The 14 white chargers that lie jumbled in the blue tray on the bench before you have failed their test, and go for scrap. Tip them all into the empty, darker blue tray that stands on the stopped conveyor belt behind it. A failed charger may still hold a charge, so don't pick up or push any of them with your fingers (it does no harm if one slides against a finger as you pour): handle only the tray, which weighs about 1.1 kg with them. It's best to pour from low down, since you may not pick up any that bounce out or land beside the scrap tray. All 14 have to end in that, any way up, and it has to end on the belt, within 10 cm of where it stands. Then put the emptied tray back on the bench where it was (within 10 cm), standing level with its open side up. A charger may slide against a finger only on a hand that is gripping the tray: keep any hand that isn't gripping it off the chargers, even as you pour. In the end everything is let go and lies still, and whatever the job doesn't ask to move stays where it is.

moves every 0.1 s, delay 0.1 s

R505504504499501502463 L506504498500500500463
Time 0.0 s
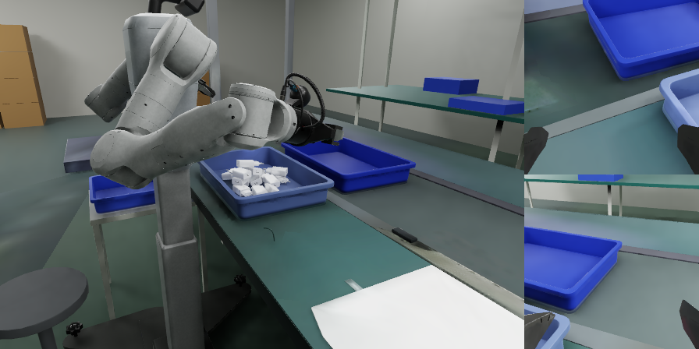C520 R539543445564528571574501433082e429553425 L449543623580559503507497400083e359544564

R510508508497502504463 L512508496500499501463
R518516517494503507476e504494487 L524517490499499502476
R524523523492505510495e510494485 L533523486499498503494e501501500
R522530531490505514500 L539528480499498504500e503503501
R520531535489506514500 L539533475499498506500
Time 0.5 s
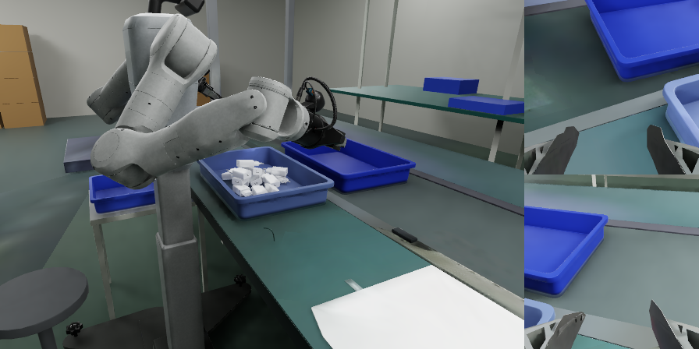C520 R549553452565546560566505425046e433552420 L462553619577563506511496401046e359544565

R513526533491505512500 L534528477499497506500
R507521530493504510500 L529522479499497505500
R504518525493504509500 L521527479498497509500e481458537
R501517525494503508500 L519528477497497509500e493466539
R493527522491504511500e522446446 L518527477498497510500
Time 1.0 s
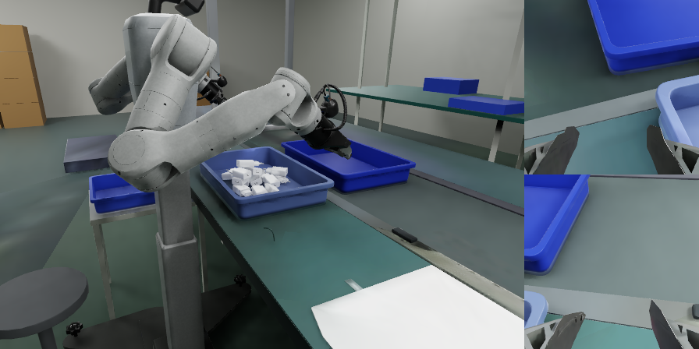C520 R554563465561563548558505419046e444548413 L476564611570570511520495402046e359537575

R489531525490504513500e533451456 L517525477499497510500
R484533528489505514500e544462469 L519522477499496509500
R480534530489505515500e550478483 L520522476498495510500
R474535533489506515500e554490495 L521523474498494511500e543504543
R471533535488506515500e563489501 L521522474498493512500e552497548
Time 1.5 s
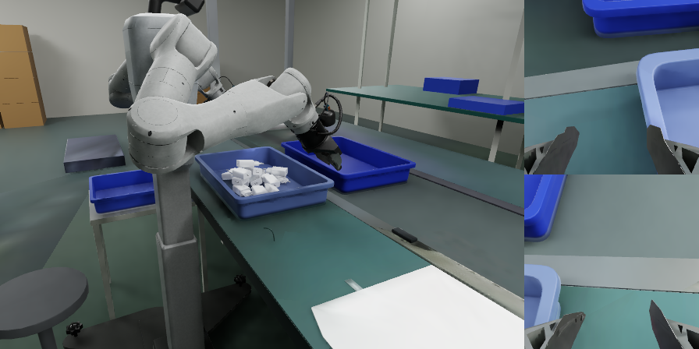C520 R549576476551580532548504413046e460533399 L484578599554583515533496406046e370535592

R470528533489505513500e565483503 L516520478499494512500
R471524527490504511500e561480506 L515514484500495509500
R480514517494501507500 L513507488500496505500e535505514
R489507511497500504500 L511504490499497503500e525498513
R496503506e511498504 L505500499
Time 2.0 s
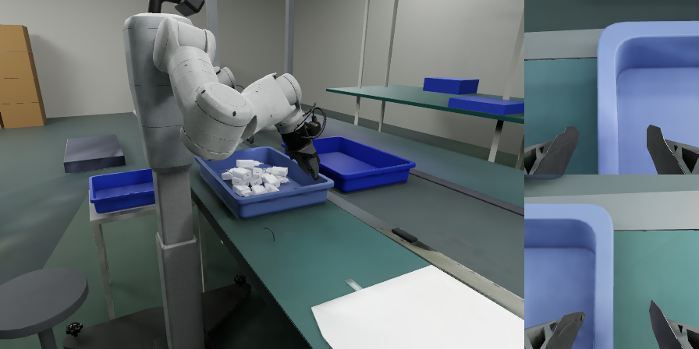C520 R538586486539590518543500410046e481528401 L488586591539590517542499409046e387538604

R499501504e507494500 L503499501
hold
hold
hold
hold
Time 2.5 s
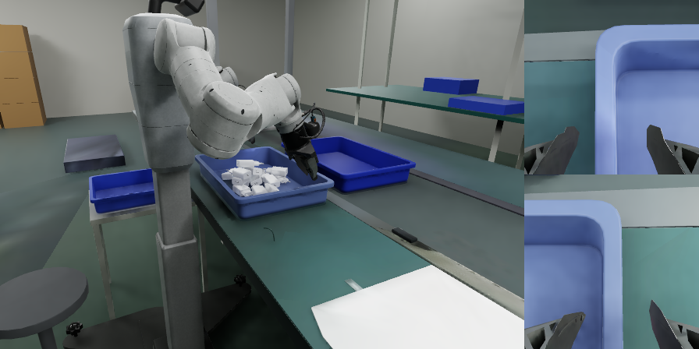C520 R537586487538591518542500409046e484528402 L489586591538591518542500409046e390536606

R495504498499500502500 L495504498499500502500
R490508497498500504500 L490508496498500504500
R480517492496500509500 L479517493496500509500e500484510
R473524489494500512500e509488499 L471525490495500513500e501481512
R473529487493500514500e511490501 L471529492495500515500
R475531487493500514500 L473531491494500515500
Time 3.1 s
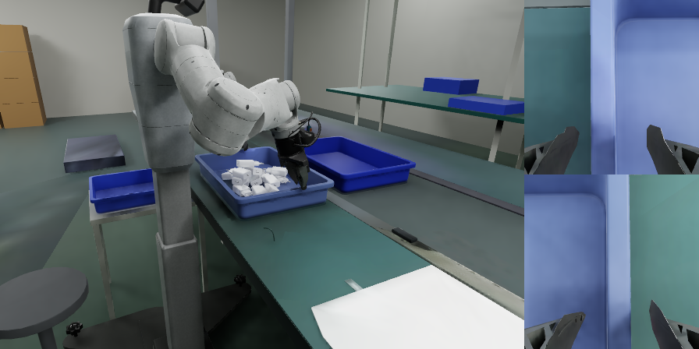C520 R528594484525596512542500409046e485527402 L480594587525596511542499409046e390532608

R480528490494500512500 L479528491495500512500e507498504
R484525493496500510500 L484524492496500510500e509495506
R491517496497500506500e509496503 L490515497498501507500
R494511497498500504500e511491502 L495510499498500504500
R499504498 L498505499
